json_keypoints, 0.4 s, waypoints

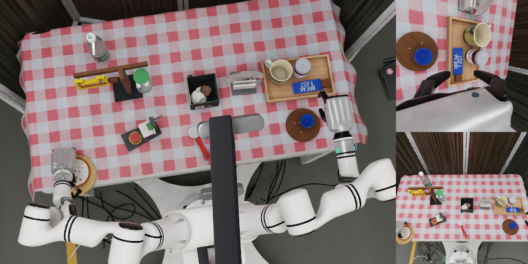R 344 -417 224, 51 20 -84, 85 3 53, 38, tips 2 70 130, 4 130 137, -8 89 82, -26 88 79, -46 93 78. L 279 461 22, -20 0 -98, 98 -1 -20, 97, tips -4 40 132, -5 152 140, 9 85 83, 27 86 78, 45 93 75. Camera 37 37 1814, 17 -2 -99, -14 -99 0
{"right": {"points": [282.8, -440.6, 323.8, 319.6, -417.9, 208.1, 369.2, -416.3, 239.0], "thumb": [2.2, 70.1, 130.0], "index": [3.7, 130.0, 136.8], "middle": [-8.1, 88.6, 82.0], "ring": [-26.3, 87.9, 78.9], "little": [-45.6, 93.0, 77.7]}, "left": {"points": [303.7, 460.8, 139.2, 336.5, 459.9, 9.8, 221.9, 461.2, 33.7], "thumb": [-4.0, 39.7, 131.6], "index": [-4.9, 152.1, 140.0], "middle": [9.1, 85.2, 82.6], "ring": [26.9, 86.3, 78.0], "little": [45.4, 92.6, 75.1]}}

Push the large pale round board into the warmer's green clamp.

{"right": {"points": [282.9, -440.7, 323.9, 317.3, -418.0, 206.7, 371.6, -416.2, 240.5], "thumb": [2.2, 70.4, 129.9], "index": [3.7, 129.7, 136.8], "middle": [-8.1, 88.6, 82.1], "little": [-45.6, 93.0, 77.8]}, "left": {"points": [289.4, 461.2, 139.0, 324.1, 460.8, 8.8, 204.5, 462.2, 34.4], "thumb": [-4.0, 40.3, 131.8], "index": [-4.9, 151.9, 140.1]}}
